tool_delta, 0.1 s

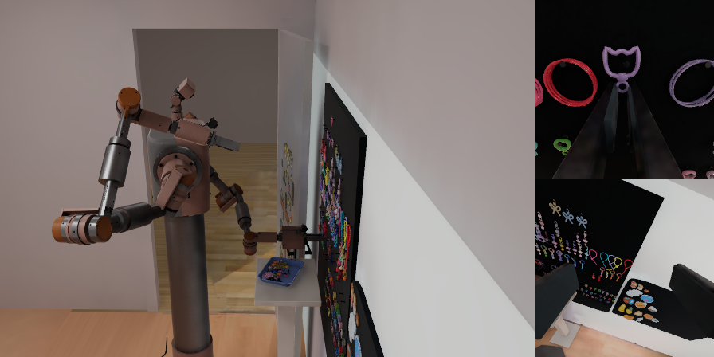R -96 372 1279, 93 35 11, 22 -27 -94, 78. L 216 907 1777, 100 1 0, 0 0 -100, 7. Camera 2194, 0 34 94, 100 0 0

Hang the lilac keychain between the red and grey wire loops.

L498504509500500500493
